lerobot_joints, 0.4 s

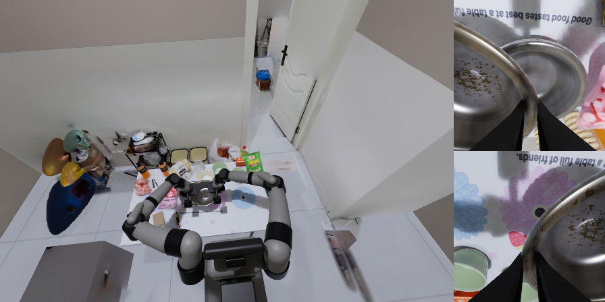R joints -79 12 -88 -79 -27 -23 -59, 429 57 129, 13 -1 -99, 0 100 -1, 13. L joints -57 58 -61 -97 -55 -54 -49, 426 226 126, 12 -1 -99, 0 100 -1, 13. Camera -105 17 1197, 63 -4 -78, -10 -99 -3
{"right_j1.pos": -79.1, "right_j2.pos": 12.5, "right_j3.pos": -88.1, "right_j4.pos": -79.4, "right_j5.pos": -27.1, "right_j6.pos": -23.2, "right_j7.pos": -59.2, "right_grip.pos": 15, "left_j1.pos": -56.7, "left_j2.pos": 58.1, "left_j3.pos": -60.7, "left_j4.pos": -96.7, "left_j5.pos": -55.0, "left_j6.pos": -53.9, "left_j7.pos": -48.9, "left_grip.pos": 15}

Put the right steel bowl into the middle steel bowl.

{"right_j1.pos": -77.3, "right_j2.pos": 7.3, "right_j3.pos": -85.5, "right_j4.pos": -73.7, "right_j5.pos": -27.4, "right_j6.pos": -24.4, "right_j7.pos": -60.6, "right_grip.pos": 0, "left_j1.pos": -55.8, "left_j2.pos": 58.2, "left_j3.pos": -57.9, "left_j4.pos": -92.7, "left_j5.pos": -59.3, "left_j6.pos": -57.3, "left_j7.pos": -45.1, "left_grip.pos": 0}
